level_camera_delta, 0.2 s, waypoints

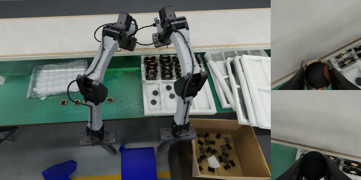R 126 610 635, -15 86 48, 96 1 28, 34. L -31 617 627, 23 81 54, 92 -1 -38, 40. Camera 918, 0 88 48, 100 0 0

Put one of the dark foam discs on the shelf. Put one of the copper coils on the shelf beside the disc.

R498492502502500499496 L496486505505499499495
